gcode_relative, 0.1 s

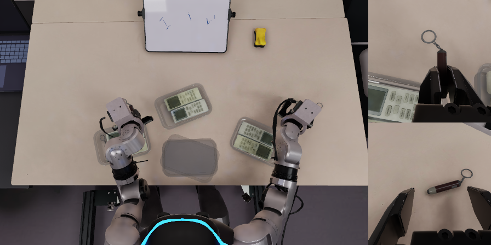R 365 -379 40, 68 -55 -48, -62 -78 0, 65. L 354 159 68, 64 16 -75, 42 -89 17, 11. Camera 153 -13 846, 21 1 -98, -2 -100 -2

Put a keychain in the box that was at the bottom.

T1 G91 G1 X0.0 Y0.0 Z0.0 A0.0 B0.0 C0.0 S66.4
T2 G91 G1 X0.2 Y-8.2 Z0.1 A-0.1 B0.5 C-1.0 S0.0
